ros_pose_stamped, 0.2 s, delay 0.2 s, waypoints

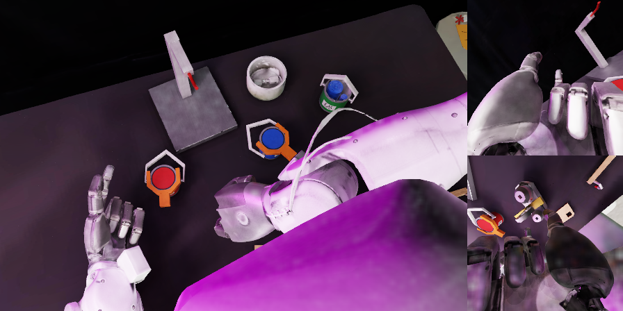R 302 30 114, 31 -10 -95, -23 -97 3, 48, tips -47 -69 196, -43 -130 201, -24 -81 96, -2 -80 90, 17 -88 80. L 421 237 179, 75 -41 53, 51 -16 -85, 47, tips -47 69 189, -46 131 194, -24 86 93, -4 87 86, 15 92 76. Camera 187 88 795, 31 -10 -94, -31 -95 0
right_pose: {position: {x: 0.3022, y: 0.0303, z: 0.1136}, orientation: {x: 0.980, y: -0.112, z: 0.160, w: 0.033}}
right_gripper: {position: 0.0480}
right_thumb: {thumb_x: -0.0468, thumb_y: -0.0686, thumb_z: 0.1960}
right_index: {index_x: -0.0430, index_y: -0.1304, index_z: 0.2008}
right_middle: {middle_x: -0.0235, middle_y: -0.0807, middle_z: 0.0960}
right_ring: {ring_x: -0.0019, ring_y: -0.0804, ring_z: 0.0895}
right_little: {little_x: 0.0169, little_y: -0.0878, little_z: 0.0803}
left_pose: {position: {x: 0.4210, y: 0.2375, z: 0.1795}, orientation: {x: -0.227, y: 0.430, z: -0.727, w: 0.485}}
left_gripper: {position: 0.0472}
left_thumb: {thumb_x: -0.0467, thumb_y: 0.0690, thumb_z: 0.1885}
left_index: {index_x: -0.0456, index_y: 0.1313, index_z: 0.1944}
left_middle: {middle_x: -0.0242, middle_y: 0.0864, middle_z: 0.0930}
left_ring: {ring_x: -0.0044, ring_y: 0.0865, ring_z: 0.0861}
left_little: {little_x: 0.0146, little_y: 0.0919, little_z: 0.0759}

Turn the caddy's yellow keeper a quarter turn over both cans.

right_pose: {position: {x: 0.2999, y: 0.0477, z: 0.1235}, orientation: {x: 0.987, y: -0.087, z: 0.132, w: 0.012}}
right_gripper: {position: 0.0845}
right_thumb: {thumb_x: -0.0534, thumb_y: -0.0537, thumb_z: 0.1954}
right_index: {index_x: -0.0515, index_y: -0.1528, index_z: 0.1997}
left_pose: {position: {x: 0.4211, y: 0.2367, z: 0.1794}, orientation: {x: -0.224, y: 0.434, z: -0.726, w: 0.484}}
left_gripper: {position: 0.0500}
left_thumb: {thumb_x: -0.0464, thumb_y: 0.0696, thumb_z: 0.1885}
left_index: {index_x: -0.0453, index_y: 0.1306, index_z: 0.1943}
